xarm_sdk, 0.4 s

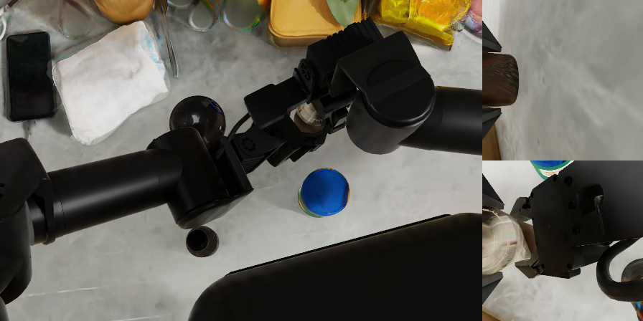R 358 -134 97, 0 0 -100, 98 22 0, 65. L 355 -127 29, 31 -72 -63, 92 39 1, 59. Camera 161 42 899, 17 -4 -98, -24 -97 0
right.set_servo_cartesian([358.3, -134.2, 97.2, -179.9, 0.2, 102.6])
right.set_gripper_position(519)
left.set_servo_cartesian([355.3, -126.5, 29.2, 179.1, 51.2, 112.0])
left.set_gripper_position(469)

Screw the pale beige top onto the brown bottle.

right.set_servo_cartesian([357.9, -133.2, 96.0, -179.9, 0.2, 95.4])
right.set_gripper_position(190)
left.set_servo_cartesian([355.3, -126.6, 29.2, 179.2, 51.1, 112.1])
left.set_gripper_position(146)
